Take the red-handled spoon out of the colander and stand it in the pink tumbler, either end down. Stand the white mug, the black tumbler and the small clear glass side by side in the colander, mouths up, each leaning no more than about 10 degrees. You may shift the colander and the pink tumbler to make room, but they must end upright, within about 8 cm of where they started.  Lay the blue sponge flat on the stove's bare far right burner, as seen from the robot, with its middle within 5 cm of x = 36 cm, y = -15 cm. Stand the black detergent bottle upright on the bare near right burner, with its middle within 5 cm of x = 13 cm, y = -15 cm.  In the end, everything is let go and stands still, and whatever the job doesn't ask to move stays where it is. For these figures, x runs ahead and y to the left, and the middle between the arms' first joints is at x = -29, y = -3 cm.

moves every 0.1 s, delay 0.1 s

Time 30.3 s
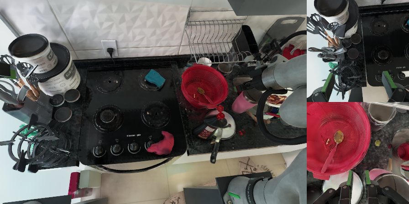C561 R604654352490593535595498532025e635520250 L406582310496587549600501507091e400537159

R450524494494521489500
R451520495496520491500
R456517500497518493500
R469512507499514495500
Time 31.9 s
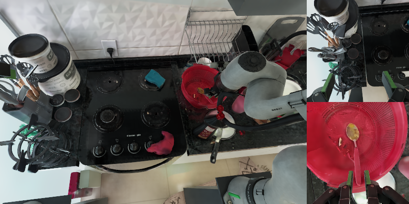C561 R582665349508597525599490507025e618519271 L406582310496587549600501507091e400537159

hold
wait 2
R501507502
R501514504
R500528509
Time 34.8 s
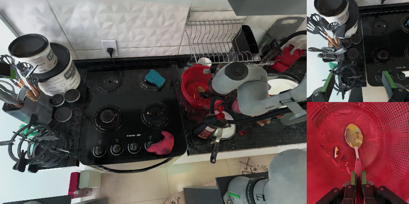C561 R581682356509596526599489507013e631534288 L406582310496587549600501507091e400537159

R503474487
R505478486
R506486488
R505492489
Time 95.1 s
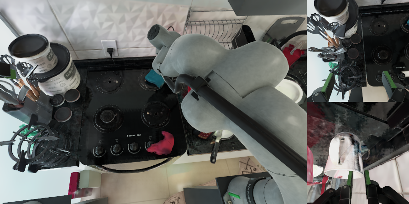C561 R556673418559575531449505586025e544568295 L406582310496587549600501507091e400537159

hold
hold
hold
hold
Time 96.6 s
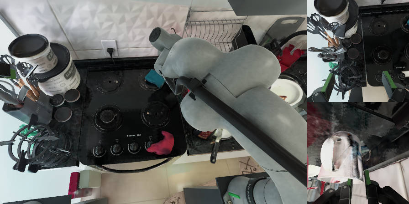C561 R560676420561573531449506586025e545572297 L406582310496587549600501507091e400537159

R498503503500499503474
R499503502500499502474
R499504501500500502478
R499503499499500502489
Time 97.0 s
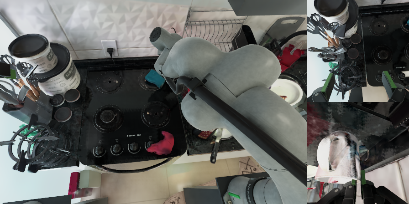C561 R560676421560573532449505586008e545572297 L406582310496587549600501507091e400537159

R498503498499500501492
R498503498499500501492
R498503498499500501492
R498503498
R498503498
R498503497
R498503497
R499500497499500500492
R500497497500500499492
R497493497500500496492
R495489496501500493492
R491482495502500490492
R490476495503500486492
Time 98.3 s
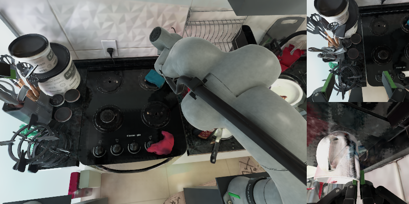C561 R559676421560573532448505585008e545573297 L406582310496587549600501507091e400537159

R494472496504501487492
R499470499504501489492
R505472502503501491492
R508475503503501492492
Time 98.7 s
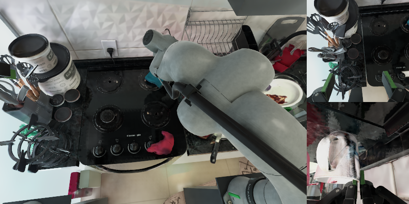C561 R554674419564570534448507585008e542574295 L406582310496587549600501507091e400537159

R509478503502501493492
R508480502502501493492
R507481501502501493492
R507481501502501493492
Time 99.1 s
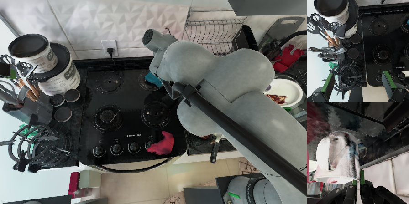C561 R555673420564568534448507585008e542574295 L406582310496587549600501507091e400537159

R505483501502501495492
R502489500501501497492
R501495499
R500499499
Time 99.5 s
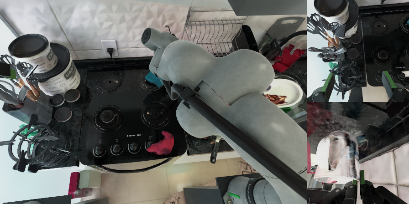C561 R557668420568565534449508586008e541573294 L406582310496587549600501507091e400537159

hold
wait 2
R495496495
R489491490499501502492
R477484476497501507492
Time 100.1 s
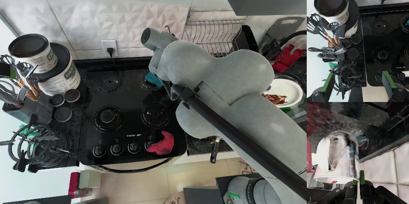C561 R556668419568564534449508586008e541573293 L406582310496587549600501507091e400537159

R467477464495501512492
R460473443489497522492
R457473424484494530492
R466473409479488533492
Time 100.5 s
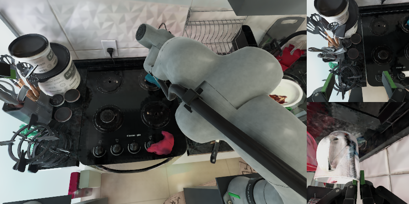C561 R548662414563570533448506585008e541565288 L406582310496587549600501507091e400537159

R475472399476484533492
R492469393477482529492
R503466389478481526492
R516465394484481521492e598410447
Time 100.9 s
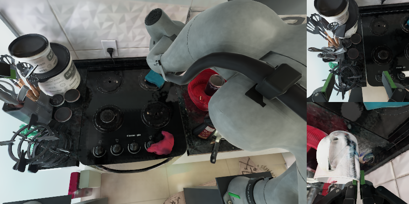C561 R544653389540589522437509577008e554537277 L406582310496587549600501507091e400537159

R525465400490481517492
R532470417498483512492
R534475430504486509492
R536483447509491504492
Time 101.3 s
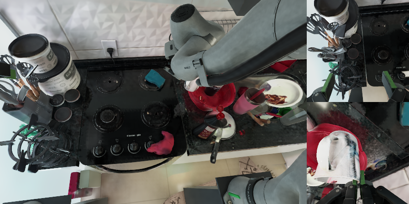C561 R557643369533592522426511567008e576519266 L406582310496587549600501507091e400537159

R535490459513495501492
R534500473514499497492
R533508483514501495492
R524512490510501496492
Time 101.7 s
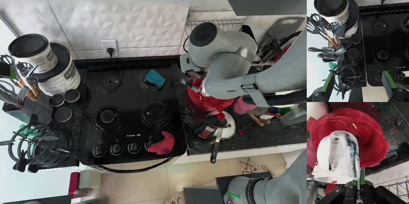C561 R570641363540585534426508567008e590514260 L406582310496587549600501507091e400537159

R516513494507501497492
R504509496504500500492
R497506497
R494504497
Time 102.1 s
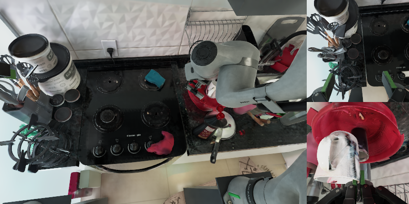C561 R577644362546579540428507569008e591514260 L406582310496587549600501507091e400537159

R492503496500499503492
R492502496499499503492
R492502496499498503492
R493502496499499503492
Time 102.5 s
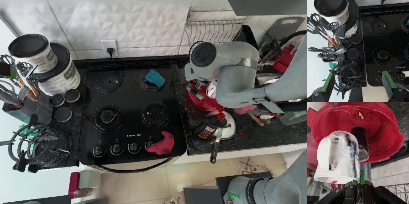C561 R577645362545580540428506569008e590514260 L406582310496587549600501507091e400537159

R495502496
R497501497
R499500498
R500499498
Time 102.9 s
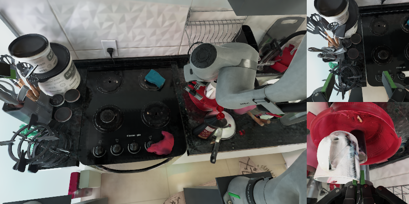C561 R575645361544580540427506568008e590514260 L406582310496587549600501507091e400537159

hold
hold
hold
hold
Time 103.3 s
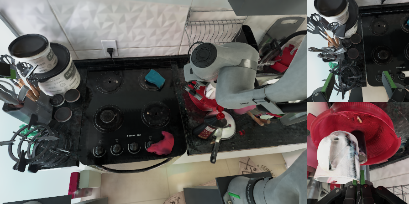C561 R575645361544581540428505569008e590514260 L406582310496587549600501507091e400537159

hold
hold
hold
hold
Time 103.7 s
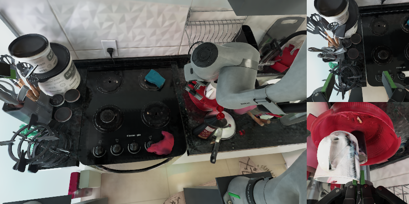C561 R575645361543581540428505569008e591514260 L406582310496587549600501507091e400537159

hold
R507504500503504497492
R514509500506509495492
R521520501507515492492
R524531504508518490492
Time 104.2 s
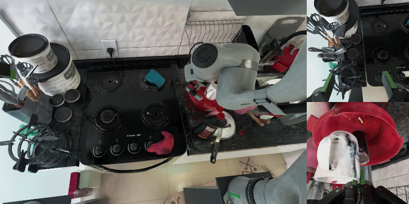C561 R578647360546580538432505573008e589514261 L406582310496587549600501507091e400537159

R520535508507515490492
R515536513505512492492
R508531516504509494492
R504528518504506496492
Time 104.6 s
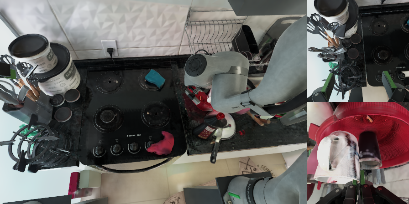C561 R583656358556576533442507581008e579518266 L406582310496587549600501507091e400537159

R501525517504504497492
R500524516503502498492
R500524515503502498492
R500524514503501498492
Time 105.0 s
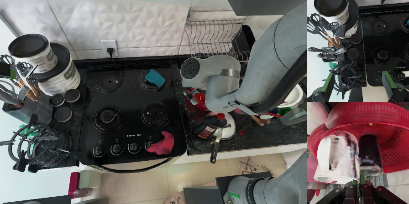C561 R583662360557575532443508582008e572522270 L406582310496587549600501507091e400537159

R499524513504501498492
R499523512504501498492
R499522512503501499492
R499520511503501499492
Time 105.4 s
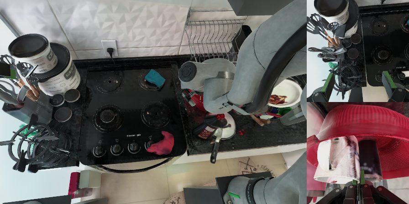C561 R583667362558575533443507582008e567525273 L406582310496587549600501507091e400537159

R500519510503501499492
R500518509503501499492
R500517508503501499492
R500517508503501499492
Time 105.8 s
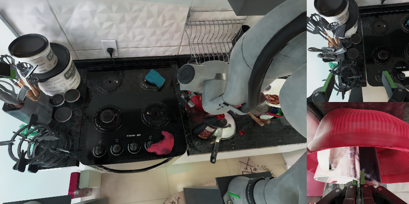C561 R583670362558575533443507582008e564527275 L406582310496587549600501507091e400537159

R500514507503501499492
R500511507503501499492
R500508507
R500507507
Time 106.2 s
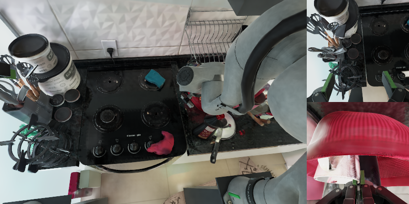C561 R583672362558574533443507582008e562529276 L406582310496587549600501507091e400537159

R500506506
R501506506
R501504505
R501502503
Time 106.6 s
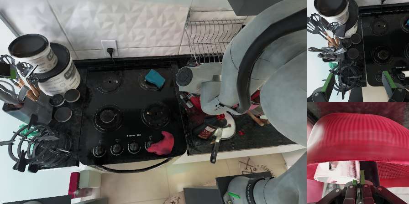C561 R583673364558574534445506583008e561530277 L406582310496587549600501507091e400537159

R500500502
hold
R500497500
R500497500
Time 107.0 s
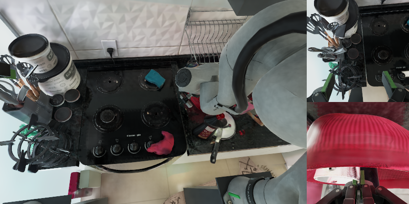C561 R583674364559573534444506583008e560531277 L406582310496587549600501507091e400537159

R500498499
R500498499
R500498499
R500498499
R500498499500500500514
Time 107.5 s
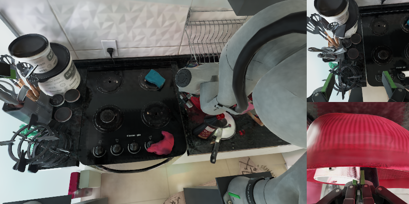C561 R583674364559573535444506583008e560531277 L406582310496587549600501507091e400537159

R500498499500500500512
R500498499500500500511
R501499498
R501500497
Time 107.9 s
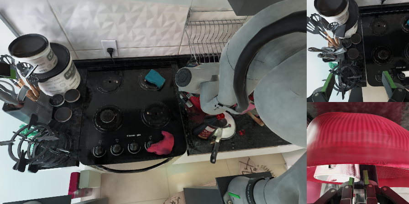C561 R583673365558573535444505583019e560531277 L406582310496587549600501507091e400537159

R502501497
R502501497
R502501497
R501501497
R501500498
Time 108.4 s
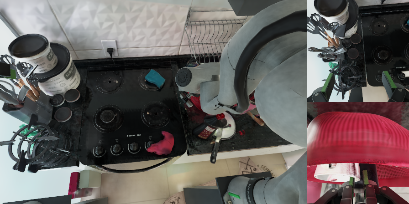C561 R583673364558573535444505583019e560531277 L406582310496587549600501507091e400537159

hold
hold
R496494497
R491488494
R483478489500501500540
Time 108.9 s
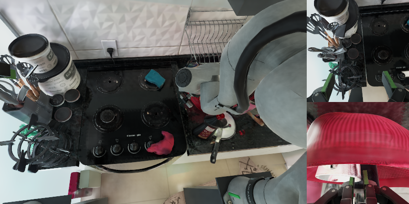C561 R582673364559573535444506582019e561530276 L406582310496587549600501507091e400537159

R477470484500501501540
R470460477500505503536
R466454470501508505527
R465448460505518511517
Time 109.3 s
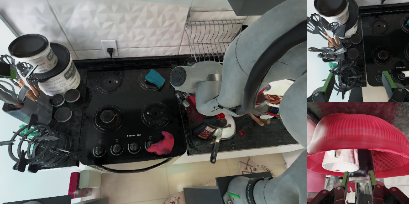C561 R575663360560572535446503584052e566524269 L406582310496587549600501507091e400537159

R466445453509526517507
R474450450513534522500
R481456449515539524500
R488463450514542525500
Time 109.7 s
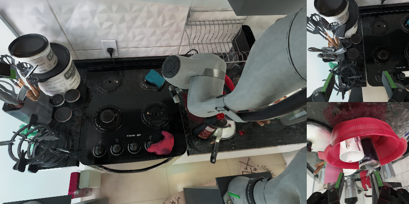C561 R566649349556578528473485595060e580516260 L406582310496587549600501507091e400537159

R491467452513543526500
R494470454512543526500
R496472455512544526500
R500473455512544526500
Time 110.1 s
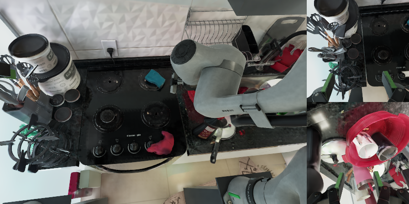C561 R564641336546587517520471594060e599512253 L406582310496587549600501507091e400537159

R504473455512545526500
R509473455510546526500e579510450
R512474455507546525500e576516444
R515476459501547523500
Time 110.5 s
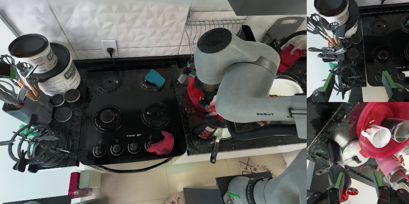C561 R566635324530595509565472571060e619514244 L406582310496587549600501507091e400537159

R516479462497547522500
R514482469494542520500
R512486475493537518500
R508489483494528514500
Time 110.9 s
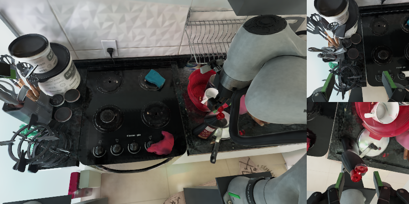C561 R571630314512599495592490538060e633518233 L406582310496587549600501507091e400537159

R506491488495521510500
R502493494497514506500
R501495498499509504500
R500496501499506502500
